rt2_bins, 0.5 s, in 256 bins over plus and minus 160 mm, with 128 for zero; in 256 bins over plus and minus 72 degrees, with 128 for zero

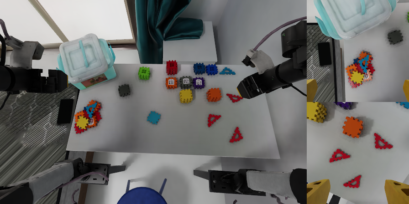R 313 -301 228, 19 13 -97, 46 -89 -3, 60. L 273 348 309, 47 0 -88, -2 -100 -1, 94. Camera 54 -5 719, 36 6 -93, 6 -100 -4

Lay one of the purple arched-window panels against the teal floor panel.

0 180 189 52 114 145 202 93 128 128 128 128 128 128 0
